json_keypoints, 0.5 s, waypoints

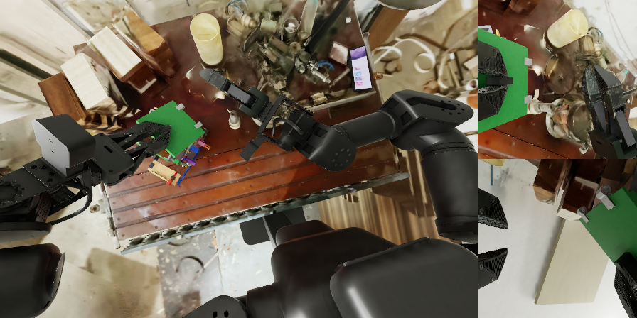R 510 166 322, 73 68 -4, -17 24 95, 28. L 405 304 310, 42 -51 -75, -85 -51 -13, 10. Camera 288 136 700, 1 1 -100, -25 -97 -1
{"right": {"points": [421.7, 84.0, 327.4, 513.7, 159.7, 299.5, 505.5, 171.4, 345.2]}, "left": {"points": [355.3, 365.5, 399.6, 392.5, 296.0, 307.8, 418.2, 311.3, 311.6]}}

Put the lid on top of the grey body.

{"right": {"points": [421.2, 85.1, 326.3, 513.3, 160.8, 297.6, 504.7, 172.8, 345.0]}, "left": {"points": [374.3, 430.7, 407.1, 425.1, 368.0, 317.8, 438.9, 382.4, 317.8]}}
